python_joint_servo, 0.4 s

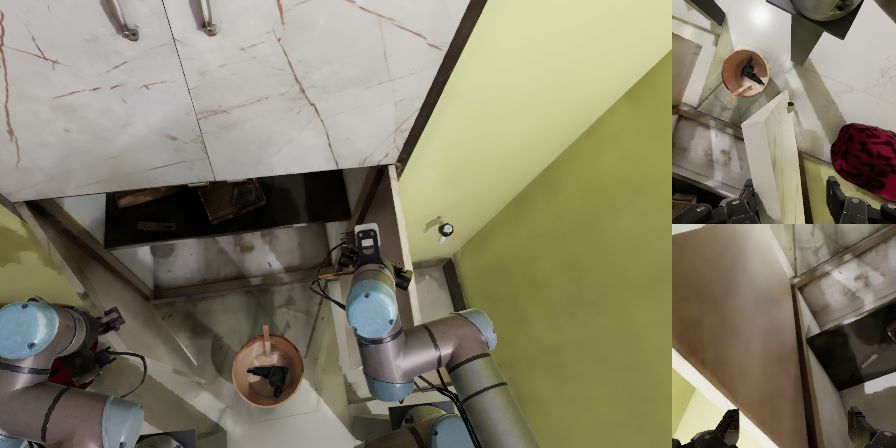R joints 102 -117 131 -133 -110 33, 380 -186 1058, 52 -24 -82, 44 90 1, 87. L joints 72 -131 132 -98 -87 -43, 278 376 1009, 13 2 -99, -43 90 -4, 58. Camera 102 25 1999, 35 -13 -93, -10 -99 10
right.servo_j([1.779, -2.039, 2.288, -2.321, -1.915, 0.584])
right.gripper.move(0.087)
left.servo_j([1.262, -2.284, 2.304, -1.702, -1.513, -0.749])
left.gripper.move(0.058)

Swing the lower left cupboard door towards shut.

right.servo_j([1.880, -1.948, 2.307, -2.389, -1.988, 0.736])
left.servo_j([1.382, -2.311, 2.318, -1.696, -1.525, -0.552])
left.gripper.move(0.059)
